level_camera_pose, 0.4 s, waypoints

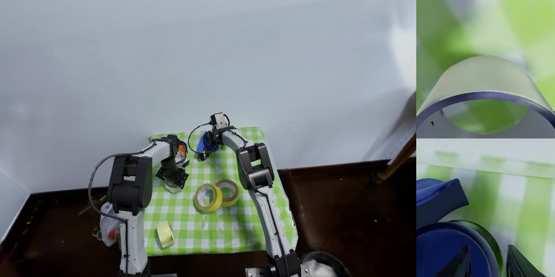R 16 790 748, -13 77 63, 98 -1 22, 29. L -180 805 499, 0 100 0, 89 0 -45, 81. Camera 829, -3 72 69, 100 4 0
R504697437487577563598499522029 L455701375500600500589500455081

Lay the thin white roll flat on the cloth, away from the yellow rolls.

R504697437486576563598500522030 L455701375500600500589500455073
